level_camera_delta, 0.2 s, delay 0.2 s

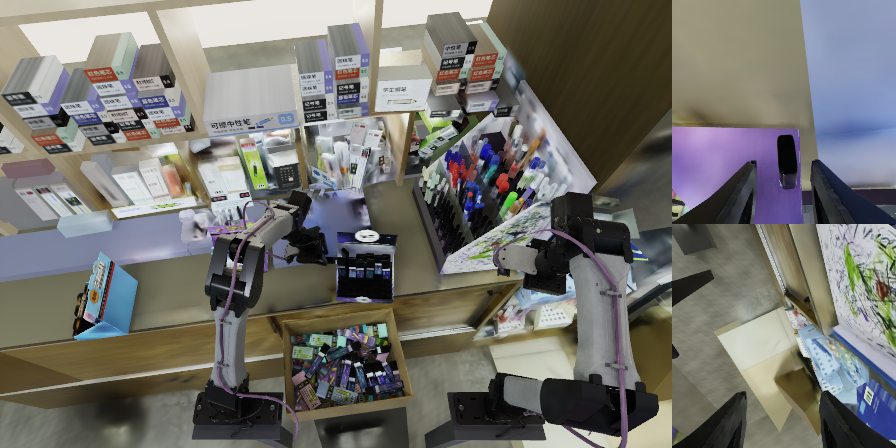R 396 733 354, 4 98 21, 25 -21 95, 40. L -63 958 533, 48 87 -4, 5 1 100, 30. Camera 1016, -2 83 56, 100 3 0

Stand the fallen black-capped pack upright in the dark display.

R500500500500500500499 L503509501501500499487
